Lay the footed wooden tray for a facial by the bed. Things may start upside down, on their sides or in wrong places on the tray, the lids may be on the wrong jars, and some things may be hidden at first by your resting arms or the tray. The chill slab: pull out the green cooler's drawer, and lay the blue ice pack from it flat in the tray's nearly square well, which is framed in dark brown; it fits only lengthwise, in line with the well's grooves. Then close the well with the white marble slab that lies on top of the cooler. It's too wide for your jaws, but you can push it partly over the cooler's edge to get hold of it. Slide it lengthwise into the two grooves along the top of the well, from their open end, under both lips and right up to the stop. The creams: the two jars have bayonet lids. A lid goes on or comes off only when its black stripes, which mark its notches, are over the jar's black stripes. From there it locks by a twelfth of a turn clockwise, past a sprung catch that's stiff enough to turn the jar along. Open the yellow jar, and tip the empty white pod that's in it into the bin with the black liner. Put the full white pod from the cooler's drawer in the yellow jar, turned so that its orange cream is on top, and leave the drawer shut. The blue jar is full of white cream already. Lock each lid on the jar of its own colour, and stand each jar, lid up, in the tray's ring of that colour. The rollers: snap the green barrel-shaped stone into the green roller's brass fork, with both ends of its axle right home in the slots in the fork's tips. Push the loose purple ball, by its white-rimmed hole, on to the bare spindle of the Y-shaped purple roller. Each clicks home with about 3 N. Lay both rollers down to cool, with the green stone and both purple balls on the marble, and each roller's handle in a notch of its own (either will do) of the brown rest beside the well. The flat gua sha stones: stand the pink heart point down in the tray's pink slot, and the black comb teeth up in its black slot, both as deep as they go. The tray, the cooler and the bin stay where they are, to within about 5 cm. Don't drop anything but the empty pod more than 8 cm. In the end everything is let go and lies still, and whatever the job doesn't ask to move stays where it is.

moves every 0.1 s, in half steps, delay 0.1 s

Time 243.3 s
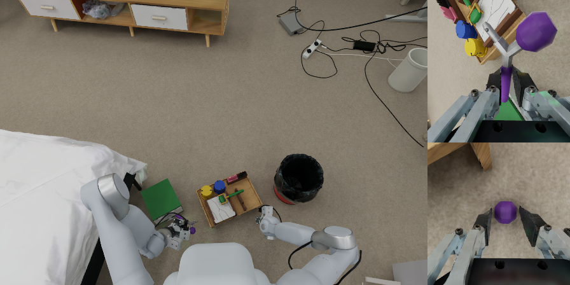C560 R568887343503594535600500491035e616750283 L464829326537579548479558421017e412686315

R500500500499500499471
R500500500499500499471
R500500500500500500471
R500480500 L511500501506508497490
R500458500 L525500501510514496490
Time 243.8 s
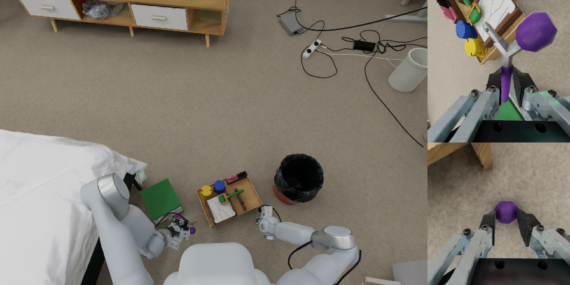C560 R568887342503594534600500491029e617749283 L464829326538578549479559422017e412687315

R489442494497500506490 L537504496514522495490
R474434489495498510490 L548504497519530494490
R464434484494498514490 L545508496517530495490e502540509
R458436481494498517490 L541506498517528495490e496536504
R471456489497498511490 L528504501512516495490
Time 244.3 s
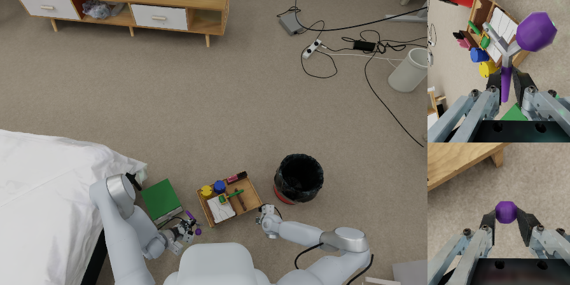C560 R563874338496596529599506492029e623742280 L475828326553569549466571438017e415693318

R468460483495498513490 L530504500512516495490
R459454473492498515490 L541502498516524494490
R468460483495498513490 L531504499513520496490e499522501
R464460484495498513490 L528504498511518498490e493522498
R460454477492498515490 L538502500514522495490
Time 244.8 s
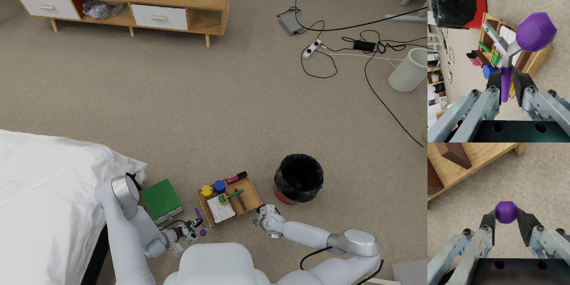C560 R555865332486596524598516493029e627737277 L483829326564561547460578452017e416699319

R465460486497498514490 L533502500512518495490
R467460484497498514490 L533502500513520496490
R462454473492498515490 L540502499516524494490e503526503
R468460483495498513490 L531504499512518495490e493524498
R467460484495496513490 L527504503513518496490
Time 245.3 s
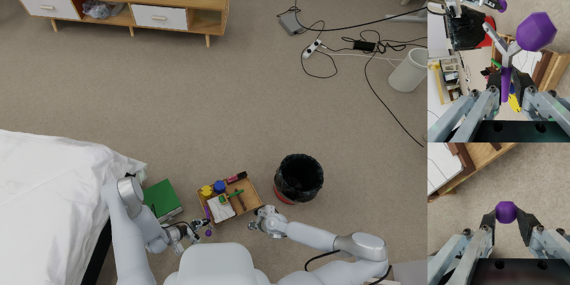C560 R546856325473595517596528493029e630732274 L493828326575552540456585471017e419704321

R460454474491496517490 L540500499517524495490
R467460484494498514490e508494482 L533502500513518496490
R468460486495498513490e508496482 L531504499512520495490e497522500
R462456473492498515490 L541502498516526494490e496524498
R467462479495498513490 L529504506513516496490
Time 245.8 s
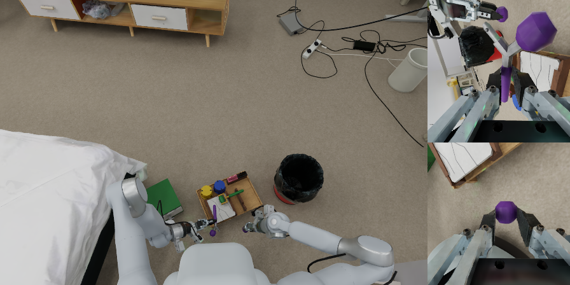C560 R537845318460591509591541492029e632730270 L502828326584544531456589492017e421708321

R467464479495498513490 L532502503513518496490
R460456474492498515490 L540502496516524494490
R468462480495498513490 L531502499512520495490e497520497
R468460483495498513490 L531504499512520495490e490522495
R466458477492498515490 L534500504514520495490
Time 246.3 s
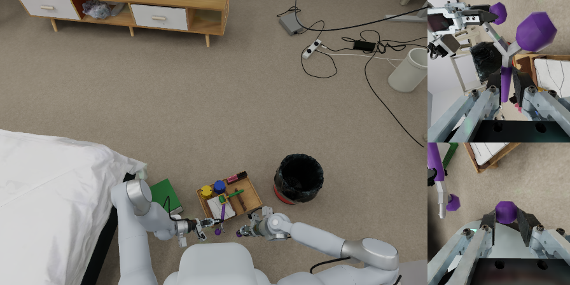C560 R528836311449586503586551491029e633727268 L510829326591538520460591511017e423713322

R468462483495498513490 L534500502513518496490
R475470488497498511490 L526500498510514496490e496516498
R475472490497498508490 L519502497507510496490e483520494
R480478493498500507490 L513502502504506496490
R483480496498498507490 L513502499503506497490
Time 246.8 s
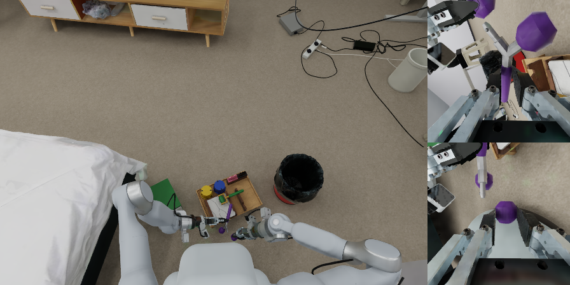C560 R520829306441581498580559489029e634726267 L516828327594533511465590525017e423716322

R489484497 L510502499503506500490
R490488501498500504490 L507500496e480508493
R487488504 L502500496e469510490
R488490505498500504490e497492514
R487490506498498504490e496492517 L502500496
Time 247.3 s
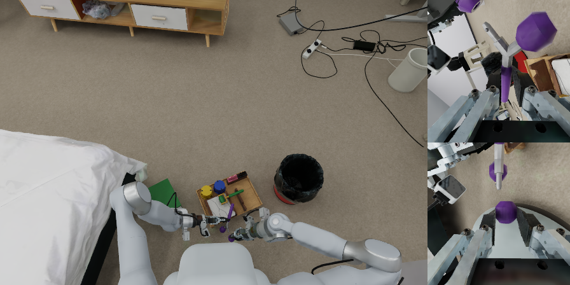C560 R517825304437578495578562488029e634726267 L518828327594533509466590528017e421718321

R491494505 L502502496
R496496504 L500502497e486508494
Le486508494
hold
hold
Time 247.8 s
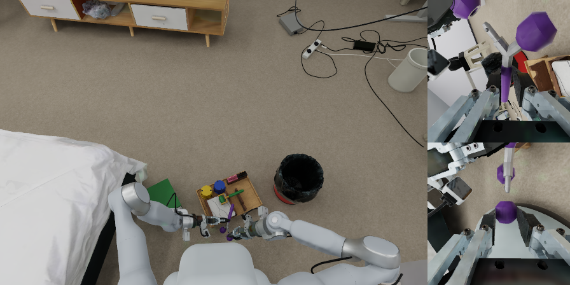C560 R515824305436577495577563488029e633725269 L518829327594533509466590527017e420718320

hold
hold
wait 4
R500502500
R500502503500498497490
R501504504500498494490
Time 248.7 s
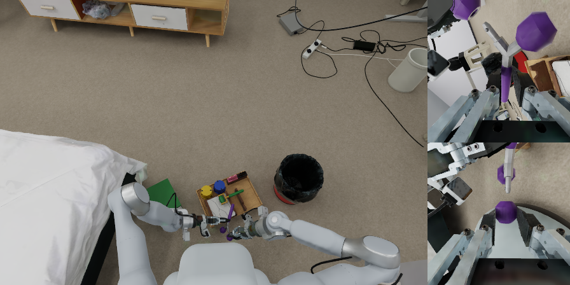C560 R515824305436577495577563488029e633725269 L518829327594533509466590527017e419719320

R498502507502498493490
R498502507502498493490
R497500506
R498500507502498496490
R500502508502498493490e493496520
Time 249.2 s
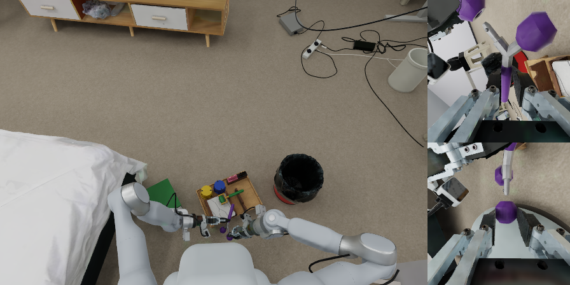C560 R516825306441581493581558490029e632726272 L518829327594533509466590527017e419719320

R495504518e492496524
R496508522
R499508517
R499506514
R498504513
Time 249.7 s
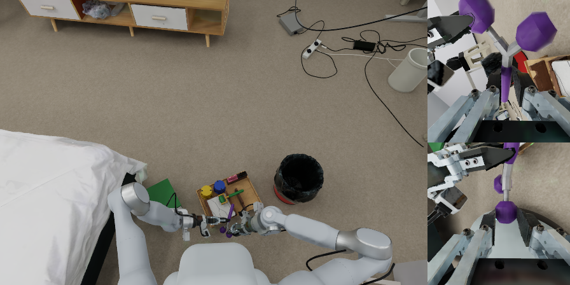C560 R515826309443582493582556491029e630727276 L518829327594533509466590527017e419719320

R498506515
R498506518 L502498496
R499506520 L503498497
R499506520 L503498497
R499504514e495492515
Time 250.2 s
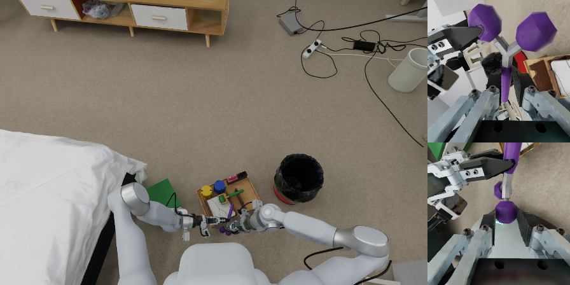C560 R514828312443582493582556491029e629728279 L518829327594533509466590527017e419719320

R501502507e497490511
R501500507
R500500506
R500500506
R500500506
R500500506
R500500506
R501500504
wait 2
R501500504
R501500504
R501500504
hold
R501500504
R501500504500502500519
R501500504500502500519
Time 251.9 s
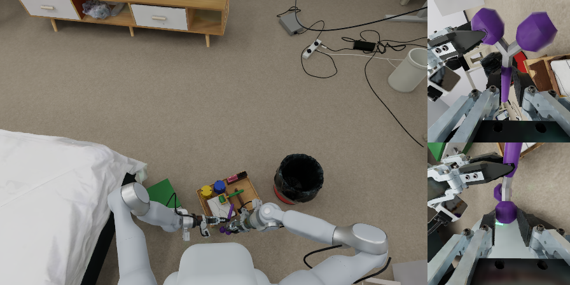C560 R514828313443582493582556491030e629727280 L518829327594533509466590527017e419719320

R500500503500500500516
R497498497500498500505 L490506509
R497498497 L490506509
L493504507
L495502507
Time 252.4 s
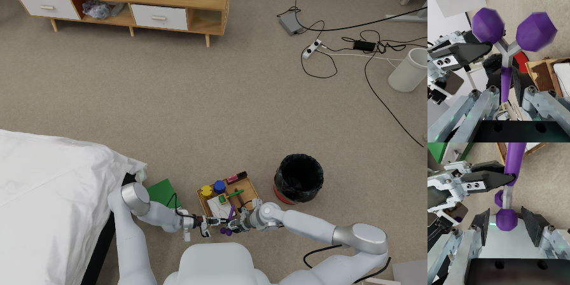C560 R514828314443582494582556491047e629726280 L518828326594532508467590527017e419719320

R510486499 L497502506
R520470501 L498502504
R532454506
R539444507
R536450507 L503506506504506504490e496496498
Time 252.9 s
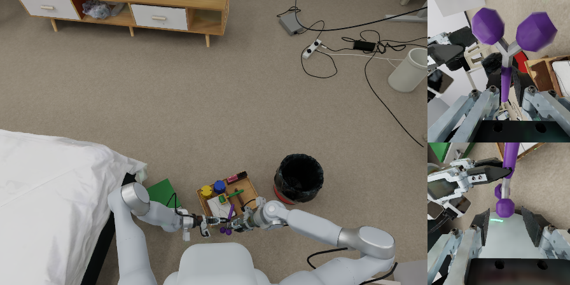C560 R519822314443582493582556491047e631723276 L518829327594532509466590527017e420718320

R528458507 L505510512508510512490e503488503
R514478501 L510512523513516518490
R504492502 L516514523517522522490
L516518526517522525490
L510518526517522525490e524472508
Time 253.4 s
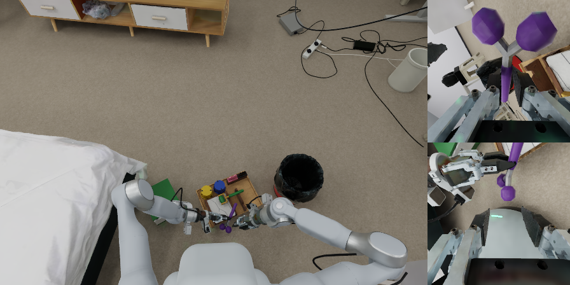C560 R523815315443582494582556491047e634718271 L519832330590543502459583538017e424714322

Re500486506 L510518526517522525490e515480505
Re498486507 L514514530517520522490
L517514528517522522490
L516518526519522524490e529486506
L510520529517522525490e518492502
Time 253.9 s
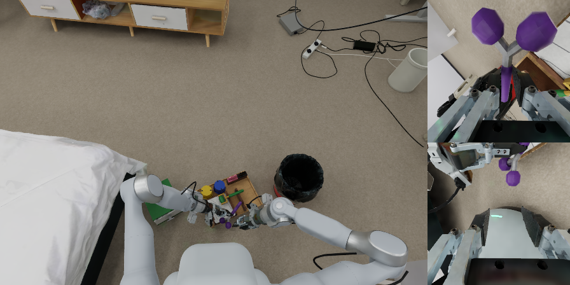C560 R523815315443582493582556491047e634717272 L522838336576565493451563560017e434707325

L517514531517522522490
L518516529519522524490
L517516528517522525490e532498503
L511520527517522525490e520508501
Re498488507 L518514529515518519490
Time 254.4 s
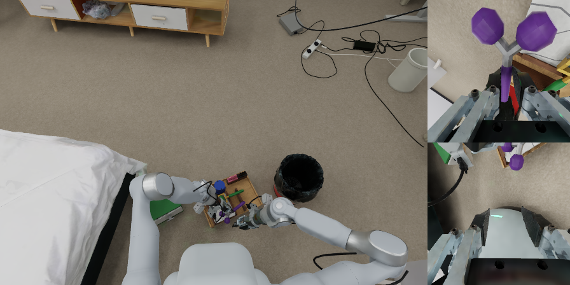C560 R523815315443582493582556491047e634717272 L524844343556582491453541578017e442704325

Re498486507 L515510513509512513490
L509508513509512510490e503514500
L504510516509512513490e492520500
L515508513508508509490
L514508509507508507490
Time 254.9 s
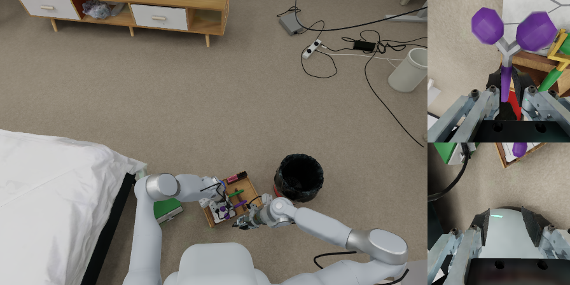C560 R523815315443582493582556491047e634715273 L525847347544589493457528586017e446707326

L510510508507510510490e497526500
L509510510507510510490e492530500
L512506508505508506490
Re500488506 L508504506503504503490
Re500490506 L506502500e497510500
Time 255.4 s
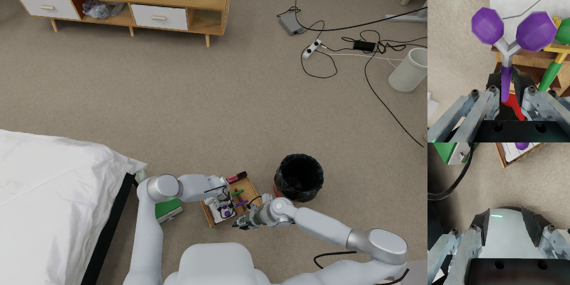C560 R523815315443582493582556491047e634715273 L527849350536593495462520590017e446711326

L503500497e493508498
L503500497
hold
L503502497
hold
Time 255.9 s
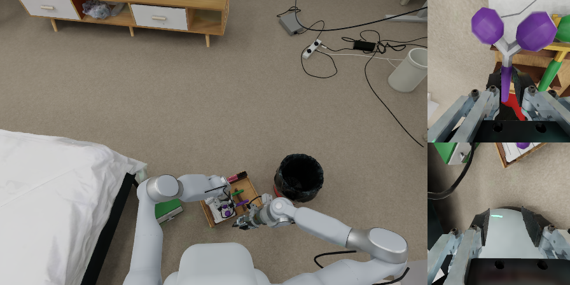C560 R523815315443582493582556491047e634714274 L527849350536593495463520591017e446712326

hold
hold
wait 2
L501512499
L501522499
L502524496e483542496
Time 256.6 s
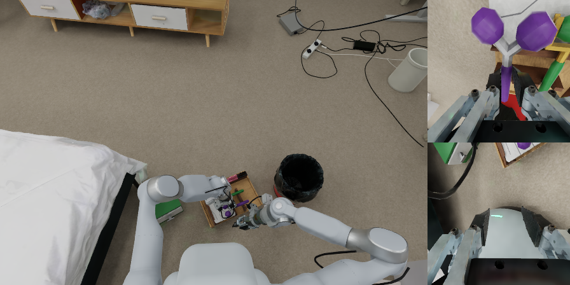C560 R523815315443582493582556491047e634714274 L527850349536593495463520591017e446713325

L499520499e473544495
L503514500
L503512500
L499514501
L500516500e485534492
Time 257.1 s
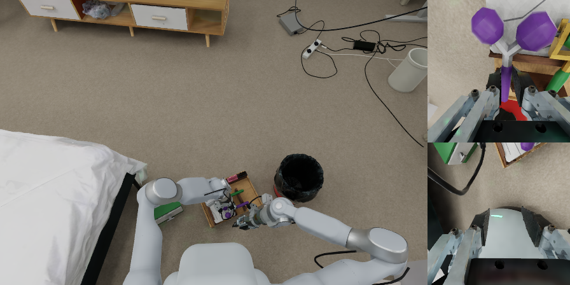C560 R523815315443582493582556491047e634714274 L527854349536593495463520591017e444720325

L500514500e479536492
L501506499
hold
hold
hold
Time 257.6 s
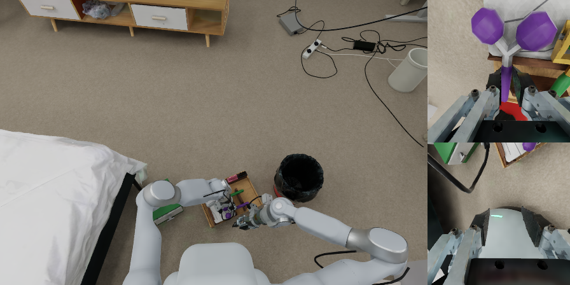C560 R523815315443582493582556491047e634714274 L528857349536593495463520591017e441725324

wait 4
L500500500501500501516
L500500500501500501516
L501498499500500500513
hold
hold
hold
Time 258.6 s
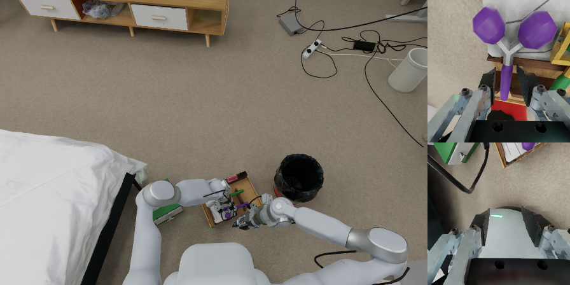C560 R523815315443582493582556491047e634714274 L527857349536593495463519591031e441725324

hold
L493478501
L484456504
L474430507
L469416507
L474424504e453450496
L480438502e463460495
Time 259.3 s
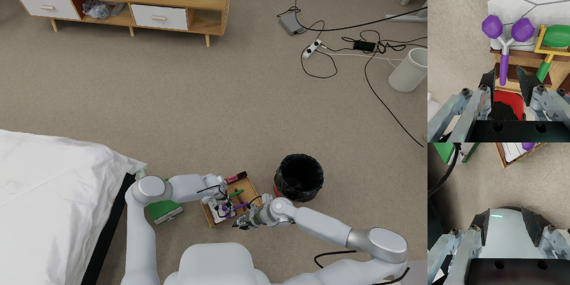C560 R523815315443582493582556491047e634714274 L523845350535593495462519591031e434715324

L490468498
L497488500
hold
hold
hold
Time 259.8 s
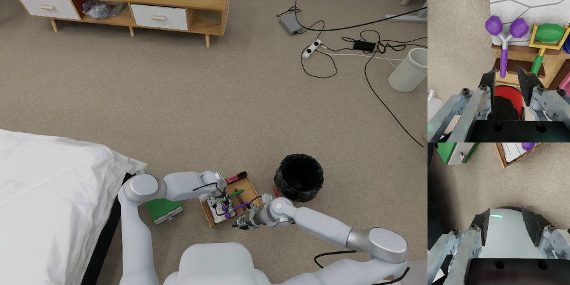C560 R523815315443582493582556491047e634714274 L520837350536593495463519591031e429710324

hold
hold
hold
hold
hold
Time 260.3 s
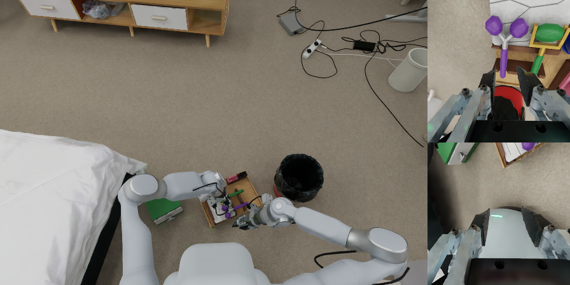C560 R523815315443582493582556491047e634714274 L520837350536593495463519591031e429710324

hold
hold
hold
hold
hold
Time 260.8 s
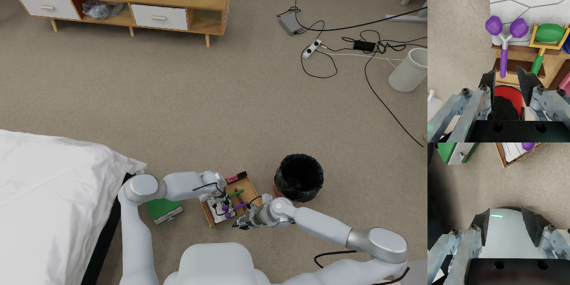C560 R523815315443582493582556491047e634714274 L520837350536593495463519591031e429710324

done
